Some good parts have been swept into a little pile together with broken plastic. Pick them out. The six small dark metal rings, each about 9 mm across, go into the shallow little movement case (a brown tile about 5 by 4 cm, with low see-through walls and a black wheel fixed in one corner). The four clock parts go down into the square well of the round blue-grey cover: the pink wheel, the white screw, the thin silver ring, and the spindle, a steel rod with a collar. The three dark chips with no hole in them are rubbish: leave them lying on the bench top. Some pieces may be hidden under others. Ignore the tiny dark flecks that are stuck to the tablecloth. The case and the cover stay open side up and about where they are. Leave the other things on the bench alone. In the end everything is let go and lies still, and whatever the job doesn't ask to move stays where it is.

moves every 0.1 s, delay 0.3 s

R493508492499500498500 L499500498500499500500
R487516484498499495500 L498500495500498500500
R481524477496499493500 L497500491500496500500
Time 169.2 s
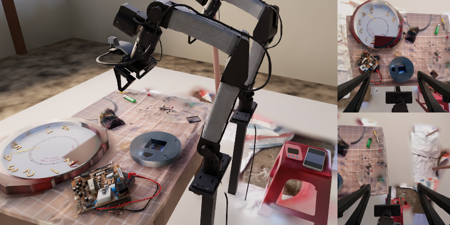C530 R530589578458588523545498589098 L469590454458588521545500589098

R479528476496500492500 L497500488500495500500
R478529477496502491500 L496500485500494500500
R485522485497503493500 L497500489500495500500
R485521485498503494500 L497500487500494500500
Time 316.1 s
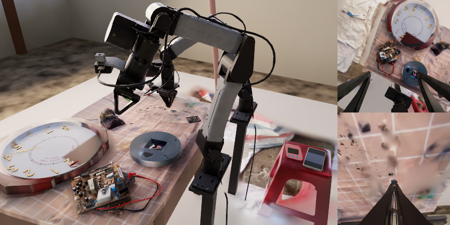C530 R501656539503600500553498585007 L466590420453588500498500600098

R501483498
R501482498
R501483498
R501483498
R501482498500500503500
R501483498
R501483498
R501482498
R501483499
R501483499
R501483498
R501482498
R501483498
R501483499
R501483498
R501483499
R501483498
R503489504
R504495508
R505496509
R504499506
R501499501500499503500
R500500499500499503500
R500498499
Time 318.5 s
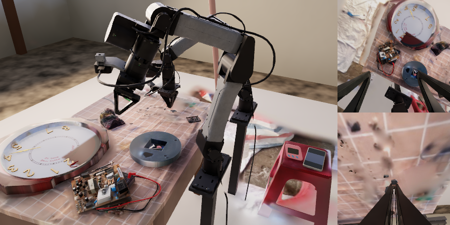C530 R502658541503600500553498585007 L466590420453588500498500600098

R501499499
R502501499
R503503499
R503501499
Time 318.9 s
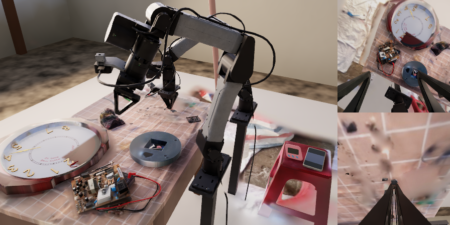C530 R501660542501600500553499585007 L466590420453588500498500600098

R503500499
R503500499499500500514
R503500499500500500509
R503500498
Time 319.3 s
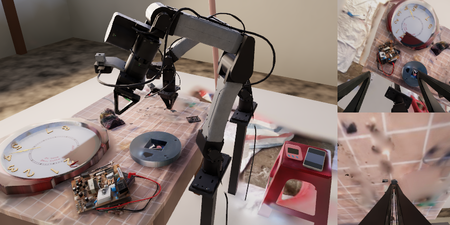C530 R501661542501600500553499585007 L466590420453588500498500600098

R503500497
R504500497
R504500497
R504500497
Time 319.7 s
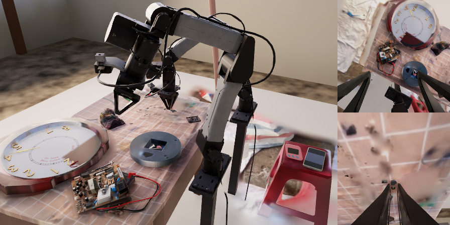C530 R501661542500600501553499585017 L466590420453588500498500600098

R506500497
R509500497499500498500
R509500497
R508500497
R508500497
R508500497
R508500497
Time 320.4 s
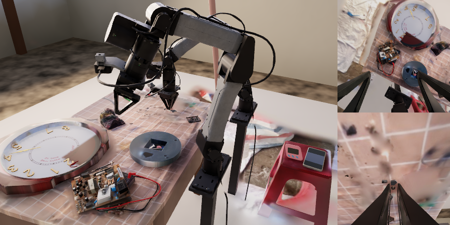C530 R501661542500600501553499585017 L466590420453588500498500600098

R509500497
R509500497
R508500497
R508499496
R508497496
R508497496
R508497496
R508497496
R508497497
R508497497
R507497498
R507497498
R508497498
R508497498
R508497498
R508497498
R508497498
R507497498
R505498498
R501498499
R499498500
R499498500
R499498500
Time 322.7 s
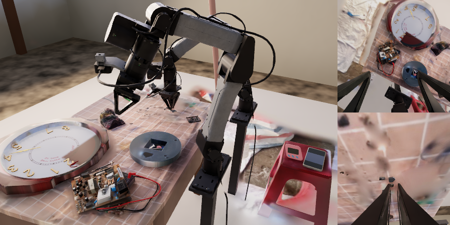C530 R503661542503600500553498585017 L466590420453588500498500600098

R499498500
R499498500
R499498500
R498498500
R498498500
R498498500
R498498500
R497498500
R497498500
R496498499
R496498499500500501495
R495498500500500502495
R494498500500500502495
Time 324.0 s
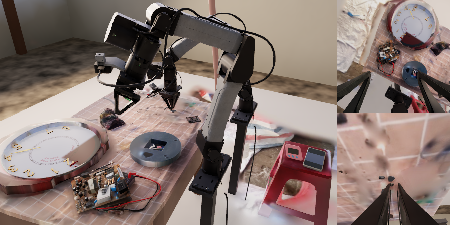C530 R504661542503600500553498585017 L466590420453588500498500600098

R493498500500500502495
R493498500500500502495
R493498500500500503495
R492498500500500503495
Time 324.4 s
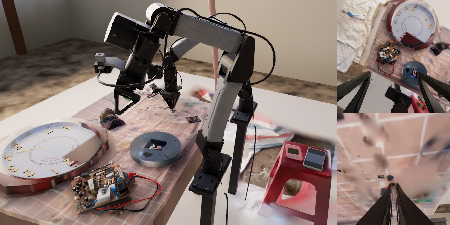C530 R504661542504600500553498585009 L466590420453588500498500600098

R492499500500500503495
R492499500500500503508
R492499500
R492498500
R492498501
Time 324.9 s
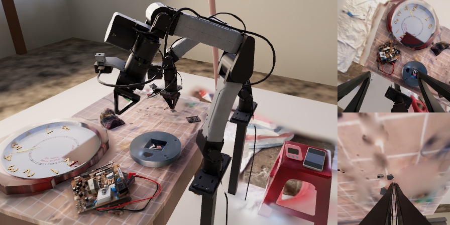C530 R505661542505600500553498585007 L466590420453588500498500600098

R492498501
R492499501
R492499500
R492499500
R492498500
R492498501
R492498501
R492498501
R492498500
R492498500
R492499500
R492498501
R492498501
R492498501
R492498500
R492499500
R492499500
R493498501
R493498501
R493499501
R493498500
R493486500
R493473500
R498464496501501502500
R505460492501502503500
R520470482500505502500
R530481475500507501500
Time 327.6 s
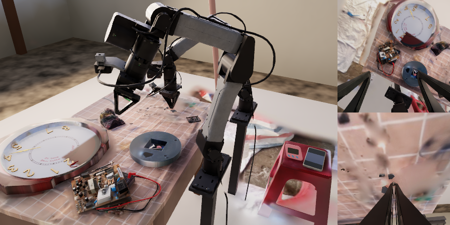C530 R503658542504600500553498585007 L466590420453588500498500600098

R533493475500508499500
R534499475500510498500
R531500475500511499500
R531500475500511501500
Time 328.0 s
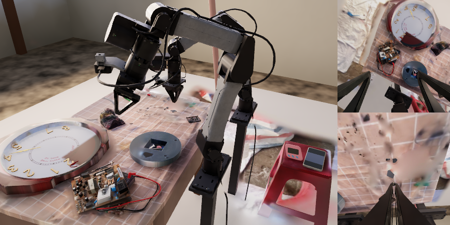C530 R508649536500600500555500583007 L466590420453588500498500600098

R530498473500512502500
R527498475500512503500
R523499477500512503500
R516505482500511503500
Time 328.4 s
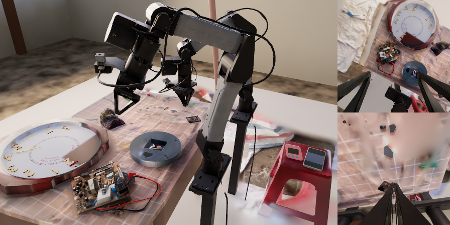C530 R520649527503600500561498579007 L466590420453588500498500600098

R510509486500510502500
R506511488500509502500
R502508491500507503500
R499508494500505503500
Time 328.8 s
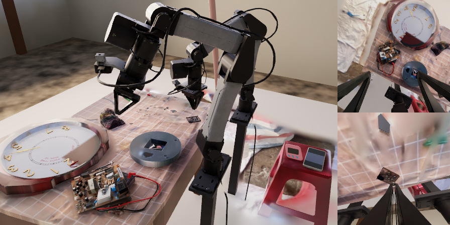C530 R529649520502600500567498574007 L466590420453588500498500600098

R495507497500504503500
R494508498500503503500
R495510498
R496512498
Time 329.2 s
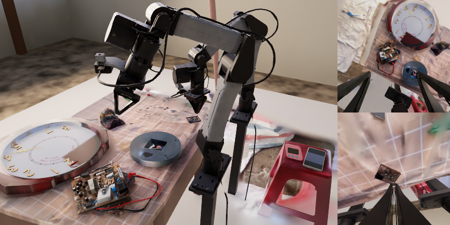C530 R531652517502600500572498570007 L466590420453588500498500600098

R496513498
R496510498
R498508499
R498505499
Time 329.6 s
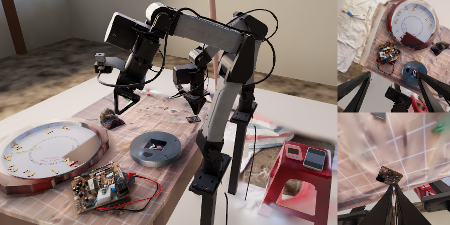C530 R530654516500600499573500568007 L466590420453588500498500600098

R499505500
R499504500
R500504500
R500504500
